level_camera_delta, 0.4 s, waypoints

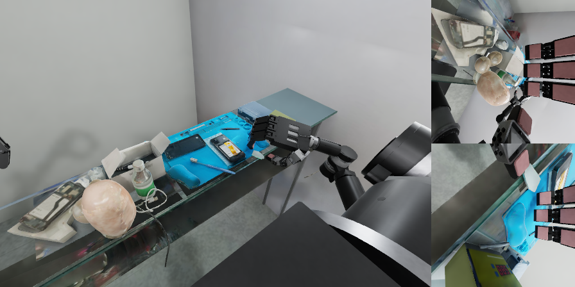R 196 581 610, -78 48 -39, -52 -16 84, 65, tips -27 91 161, -16 157 182, -24 181 159, -22 200 131. L -456 313 280, 98 -19 -3, -8 -26 -96, 40, tips -21 -99 156, -32 -139 155, -37 -159 131, -36 -177 103. Base. Head -36 41. Camera 595, 0 66 75, 100 0 0

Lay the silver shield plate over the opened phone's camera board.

R493499491499489509515t499499501i511515514m514516513r514517513 L500500500500500500499t501500500i500500500m500499501r500500500 B500500500 E501500
